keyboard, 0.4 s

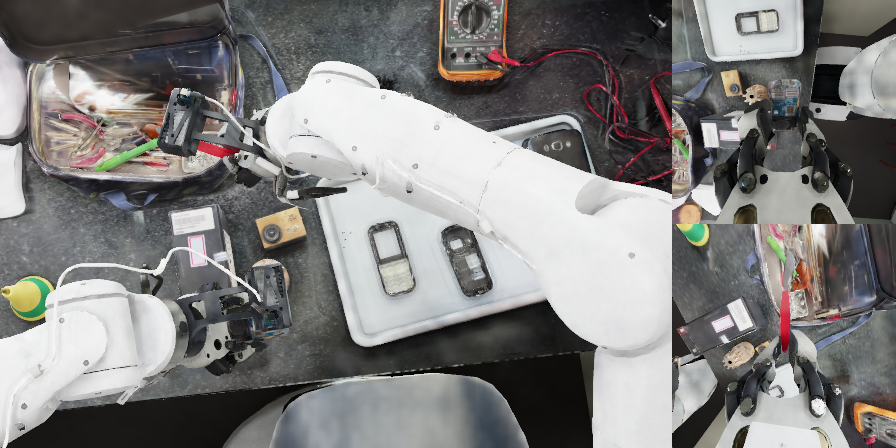R -127 1000 272, -53 85 10, 22 3 97, 10. L -101 995 61, 52 85 11, 20 0 -98, 35. Camera 1148, 0 98 18, 100 0 0

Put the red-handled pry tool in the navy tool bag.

R> a46 f4 w13 i1 q5 j1 x7 L> x6
